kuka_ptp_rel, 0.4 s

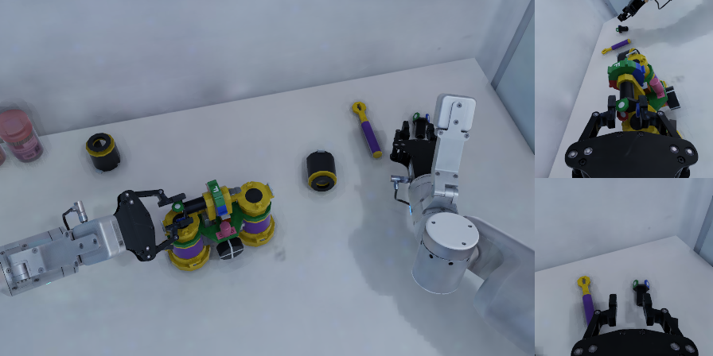R joints 42 39 -60 -75 69 -2 -46, 658 -339 74, 90 -30 -31, -32 -95 -1, 30. L joints -57 34 69 -58 -32 -29 -42, 566 37 128, 30 -93 -22, -85 -15 -50, 25. Camera 205 -3 744, 53 -12 -84, -21 -98 0

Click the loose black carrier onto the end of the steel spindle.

R: PTP_REL {A1 1.82, A2 -2.18, A3 0.20, A4 6.66, A5 0.96, A6 1.35, A7 2.49}
R: GRIP(31.6)
L: GRIP(0.0)
